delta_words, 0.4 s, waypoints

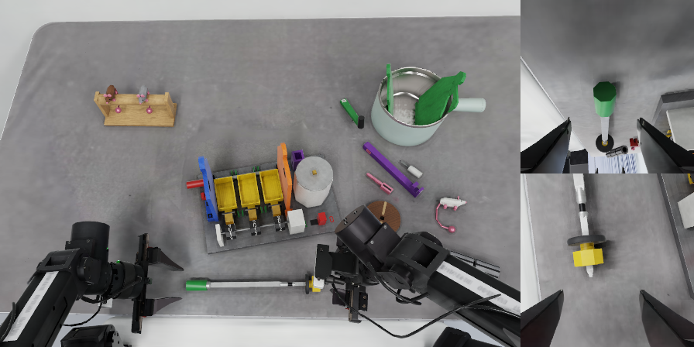R 119 787 151, -31 95 8, 14 -3 99, 56. L -186 816 139, 67 74 6, -1 -7 100, 47. Camera 866, -3 91 41, 100 3 0

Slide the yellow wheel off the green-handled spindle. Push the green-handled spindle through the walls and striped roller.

R left 18 down 11 near 9 tipnear 1 ccw 8 tipright 2 open 1 L tipaway 0 open 1
